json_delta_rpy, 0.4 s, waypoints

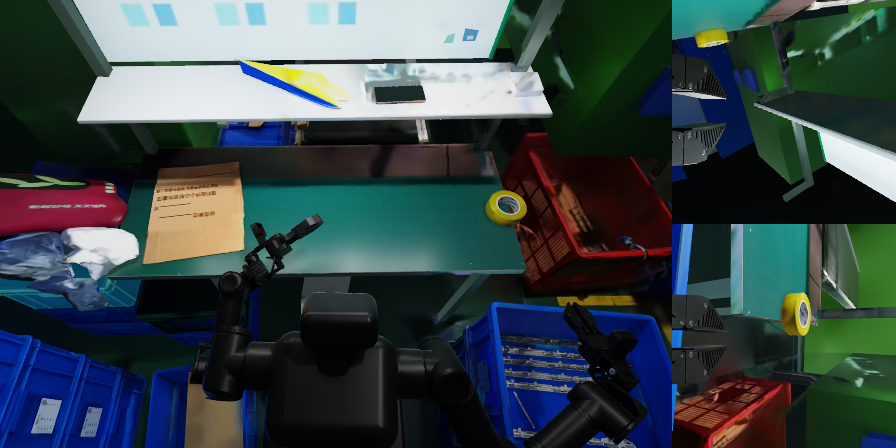R 231 -723 101, 91 0 -41, 1 -100 3, 14. L 465 66 201, 49 -82 31, -35 14 93, 27. Camera -126 -4 1182, 51 1 -86, 2 -100 0

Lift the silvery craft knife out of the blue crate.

{"right": {"position": {"x": -123.7, "y": 18.0, "z": -95.0}, "rotation": {"roll": -3.6, "pitch": 25.8, "yaw": 6.7}, "grip": 0.14}, "left": {"rotation": {"roll": 0.1, "pitch": 0.0, "yaw": 0.0}, "grip": 0.24}}
